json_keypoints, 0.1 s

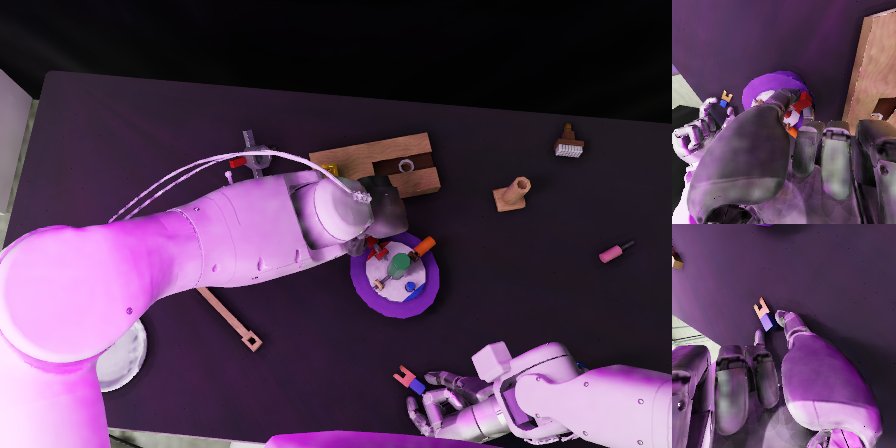R 237 -83 16, 42 64 -65, 84 -55 0, 31, tips -48 -76 199, -45 -117 199, -24 -78 97, -4 -79 90, 16 -86 80. L 451 21 68, -8 14 -99, 72 -68 -16, 13, tips -40 89 191, -41 111 192, -24 82 99, -5 83 92, 16 87 82. Camera 238 50 953, 26 3 -97, 11 -99 0
{"right": {"points": [186.4, -159.6, 93.8, 215.2, -69.3, 15.9, 258.0, -97.2, 16.1], "thumb": [-47.7, -75.6, 198.9], "index": [-44.6, -116.5, 199.5], "middle": [-24.5, -78.1, 96.7], "ring": [-3.5, -79.3, 90.3], "little": [15.7, -86.0, 80.0]}, "left": {"points": [460.2, 3.5, 186.8, 462.5, 9.4, 65.8, 438.8, 32.0, 71.0], "thumb": [-40.2, 88.8, 191.0], "index": [-40.6, 111.0, 192.0], "middle": [-24.3, 81.6, 99.0], "ring": [-4.6, 82.8, 92.3], "little": [15.7, 87.2, 81.8]}}

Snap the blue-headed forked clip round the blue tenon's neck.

{"right": {"points": [187.2, -157.7, 90.6, 216.7, -67.6, 12.9, 258.3, -94.7, 13.1], "index": [-44.5, -116.2, 199.4]}, "left": {"points": [460.3, 3.5, 186.8, 457.7, 13.7, 66.9, 443.4, 27.3, 70.0], "thumb": [-40.3, 88.5, 191.1], "index": [-40.6, 110.9, 192.0], "middle": [-24.4, 81.7, 98.9], "ring": [-4.7, 82.8, 92.3]}}
